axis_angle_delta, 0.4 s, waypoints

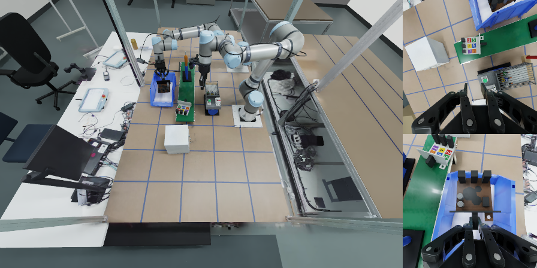R 773 81 141, -4 34 -94, 99 14 0, 15. L 421 372 341, 1 13 -99, -27 -96 -13, 38. Camera 461 1142 1032, -4 -49 -87, -100 0 5

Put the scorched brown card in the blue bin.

right position: -0.1 -0.2 -3.5; rotation: 0.00 0.01 -1.00 0.4; gripper: 0.0
left position: 0.5 -2.2 0.0; rotation: 0.39 0.02 -0.92 24.9; gripper: 3.8
